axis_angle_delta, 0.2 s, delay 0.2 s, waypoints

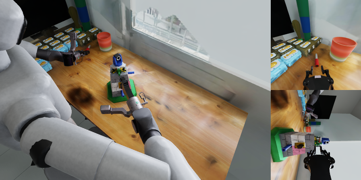R 359 -58 201, 39 92 5, -3 -4 100, 18. L 464 504 32, 72 55 -41, 61 -80 0, 39. Camera 49 -447 735, 45 43 -78, 69 -73 0

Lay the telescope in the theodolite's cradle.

right position: 0.0 0.0 0.0; rotation: -0.07 -0.59 -0.81 0.4; gripper: 1.9
left position: 0.8 0.6 -0.3; rotation: -0.62 -0.58 0.53 0.1; gripper: 3.9
